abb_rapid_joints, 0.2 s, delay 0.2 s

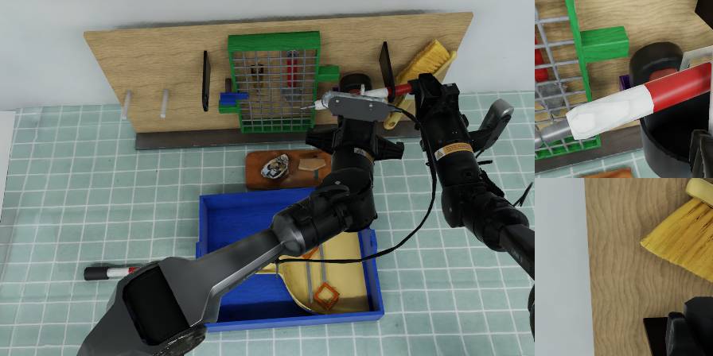R joints 6 97 -47 0 -41 90, 482 -245 240, 99 13 -9, -8 -1 -100, 24. L joints -61 127 -116 57 50 -72, 426 -130 226, 84 -18 -51, -21 -98 -1, 5. Camera 12 -9 858, 45 3 -89, 0 -100 -4
T_ROB_R: MoveAbsJ [5.9,96.5,-46.7,0.1,-41.2,90.2], vmax, fine, tool0;
T_ROB_R: g_MoveTo 23.9;
T_ROB_L: MoveAbsJ [-60.6,126.7,-116.2,56.6,50.2,-71.6], vmax, fine, tool0;
T_ROB_L: g_MoveTo 4.7;

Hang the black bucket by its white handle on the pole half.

T_ROB_R: g_MoveTo 0.0;
T_ROB_L: MoveAbsJ [-60.3,126.1,-114.4,57.7,48.5,-73.0], vmax, fine, tool0;
T_ROB_L: g_MoveTo 0.0;
